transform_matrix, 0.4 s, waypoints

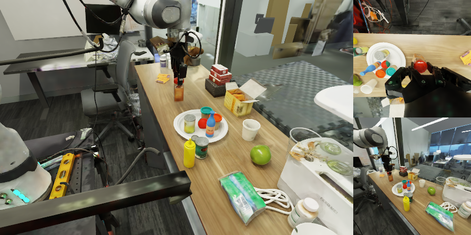R 603 199 141, -2 0 -100, -2 100 0, 44. Camera 361 -532 505, 25 77 -59, 95 -31 0
matrix: -1.000 -0.015 -0.016 0.603 -0.015 1.000 -0.002 0.199 0.016 -0.001 -1.000 0.141; gripper: 0.044

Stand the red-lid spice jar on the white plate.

matrix: -1.000 -0.018 -0.005 0.617 -0.018 1.000 0.003 0.119 0.005 0.003 -1.000 0.140; gripper: 0.004
